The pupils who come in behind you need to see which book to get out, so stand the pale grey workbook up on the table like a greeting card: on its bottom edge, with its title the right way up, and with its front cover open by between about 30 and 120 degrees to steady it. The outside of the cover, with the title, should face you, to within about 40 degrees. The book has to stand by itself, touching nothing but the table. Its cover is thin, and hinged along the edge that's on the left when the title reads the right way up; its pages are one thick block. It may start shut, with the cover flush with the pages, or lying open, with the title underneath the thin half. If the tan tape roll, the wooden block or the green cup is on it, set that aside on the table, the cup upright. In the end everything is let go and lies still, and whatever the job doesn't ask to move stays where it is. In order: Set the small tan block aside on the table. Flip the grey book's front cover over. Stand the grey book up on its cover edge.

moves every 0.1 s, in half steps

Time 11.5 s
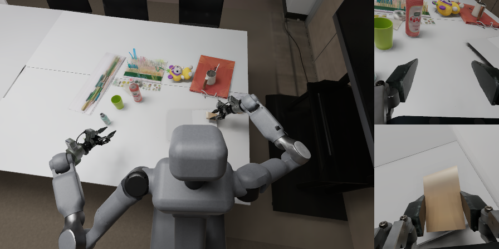C562 R547784415437576516525500597045e638727322 L397752374549537579587478456069e398728233

R589496484500524500490 L533508505491498496500e492474494
R604504480498526499490 L544508506489500495493e489466495
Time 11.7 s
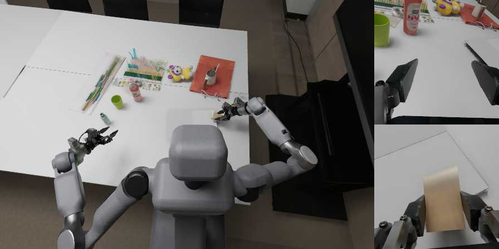C562 R556784414439576522533500594045e642724315 L401753375549539578587475458068e398726233

R604510480498526499490 L548512506487500494493
R601522481501526498490 L550510507487498494492
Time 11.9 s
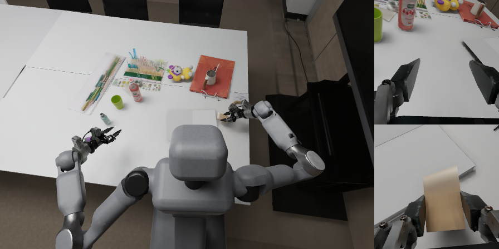C562 R566785412441576528542500591045e646720307 L405754375550541577587470460063e397724232

R598530480501526498490 L550510507487498494500e485464499
R578546479498518499490 L552508508487498494495e479450501
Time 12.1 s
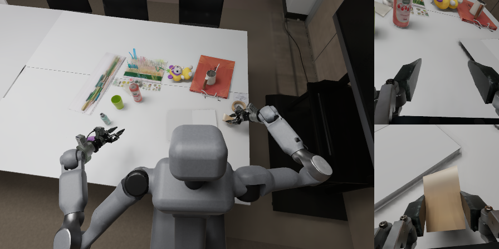C562 R575787411443576533550499587045e649716301 L410755376550542576586466462060e396721232

R563556482496510498490 L551514505487500496500
R537554489498506499490 L551510505487500496495
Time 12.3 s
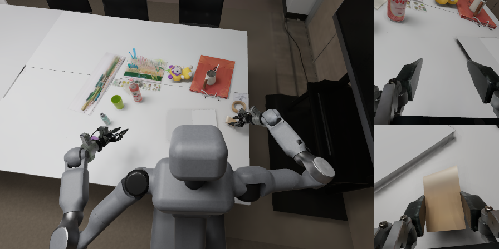C562 R580792410445576534552499585045e649715299 L415756377550545574586463465057e395718233

R521548493 L550510507487498494500e479462510
R505534494 L552508508489500495494e475450514
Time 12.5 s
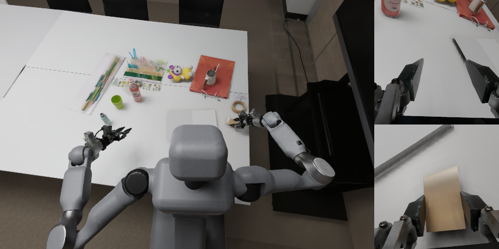C562 R582796409445576535553499585045e649715298 L420757378551547573585459467055e393715234

R504524497 L550516503487500496500
R500512500498500499524 L548512506487498494495
